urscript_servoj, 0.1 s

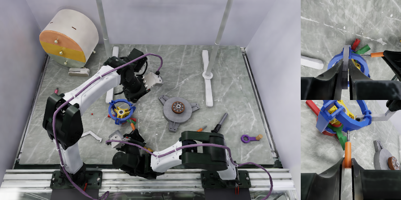R joints 86 118 55 28 70 -9, 187 79 65, 95 22 -20, 30 -69 66, 11. L joints -35 103 92 -61 12 36, 303 73 149, 11 -36 -92, -96 -29 0, 9. Camera -175 42 954, 51 -4 -86, -1 -100 4
servoj([1.4994, 2.0631, 0.9666, 0.4964, 1.2176, -0.1634]) # right
rq_move(223) # right
servoj([-0.6102, 1.8019, 1.6091, -1.0615, 0.2177, 0.6275]) # left
rq_move(230) # left

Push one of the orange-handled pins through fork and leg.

rq_move(255) # right
servoj([-0.6090, 1.8048, 1.6163, -1.0857, 0.2241, 0.6306]) # left
rq_move(255) # left
